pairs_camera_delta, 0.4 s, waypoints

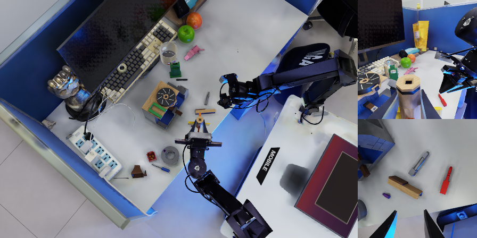R 183 -69 1300, -50 15 86, 82 -23 52, 33. L 76 14 1159, 8 -97 25, 100 8 0, 26. Camera 1332, 0 -27 -96

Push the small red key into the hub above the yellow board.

R: position x=+12 y=+9 z=+19 rotation rx=+11.2 ry=+14.5 rz=+6.4 grip=-1 | L: position x=-1 y=+10 z=+2 rotation rx=-0.5 ry=-0.2 rz=-2.5 grip=-14
